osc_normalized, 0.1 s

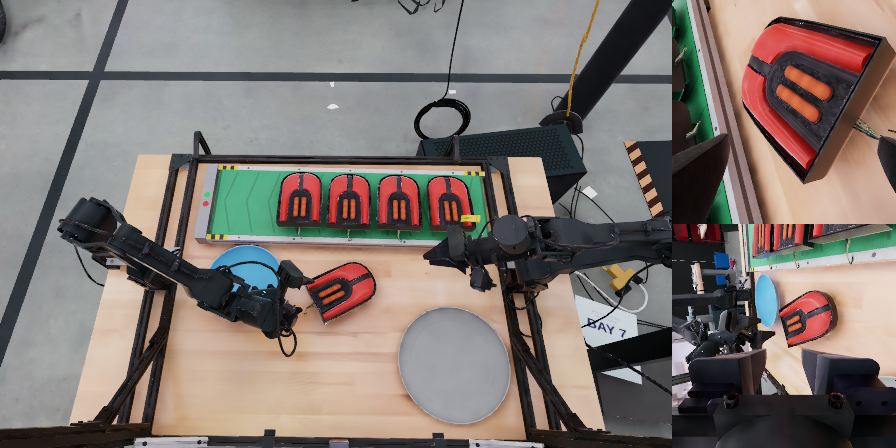R -4 -199 203, 1 86 -50, -1 -50 -86, 36. L -61 83 102, 30 -69 -66, -64 36 -67, 79. Camera -299 3 1034, 41 1 -91, 1 -100 0

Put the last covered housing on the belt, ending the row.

[0.000, 0.000, 0.000, 0.000, 0.000, 0.000, 0.10, -0.002, -0.002, -0.002, -0.007, 0.003, -0.006, -1.00]
